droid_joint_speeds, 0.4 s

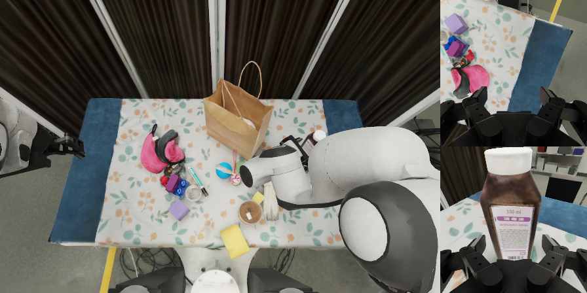R joints -20 29 26 -136 -109 113 113, 529 -349 52, 45 -76 -47, -86 -51 0, 85. L joints 6 -24 12 -140 5 117 134, 398 379 310, 0 0 -100, -27 96 0, 80. Camera 195 -40 882, 39 2 -92, 1 -100 -2

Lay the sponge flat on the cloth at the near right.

[0.04, -0.13, 0.11, -0.11, 0.15, -0.04, -0.01, 0.00, 0.00, 0.00, 0.00, 0.00, 0.00, 0.00, 0.00, 0.06]
